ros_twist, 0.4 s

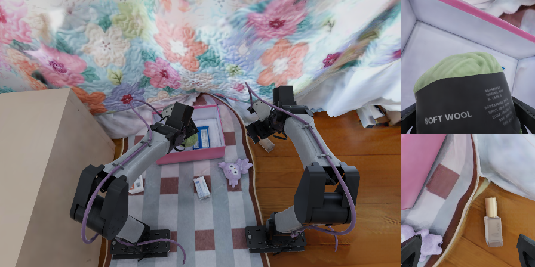R 361 -211 161, 40 20 -89, 49 -87 3, 88. L 371 83 157, 60 -3 -80, 35 -89 29, 72. Camera -80 8 890, 51 0 -86, -4 -100 -2

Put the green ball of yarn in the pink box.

right_twist: {linear: {x: -0.004, y: -0.084, z: -0.040}, angular: {x: -0.01, y: -0.01, z: 0.01}}
right_gripper: {position: 0.090}
left_twist: {linear: {x: 0.049, y: -0.050, z: -0.068}, angular: {x: -0.01, y: 0.00, z: -0.27}}
left_gripper: {position: 0.031}
